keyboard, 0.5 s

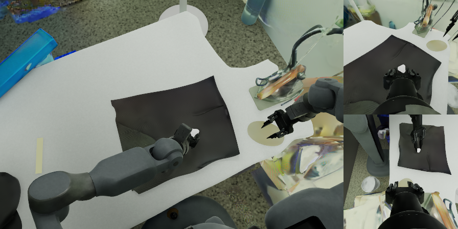R 361 1063 274, -34 93 -14, -38 0 93, 41. L 90 1136 296, 36 81 46, 82 -4 -58, 36. Camera 1159, 0 95 31, 100 0 0

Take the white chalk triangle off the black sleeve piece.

R> x1 L> x10
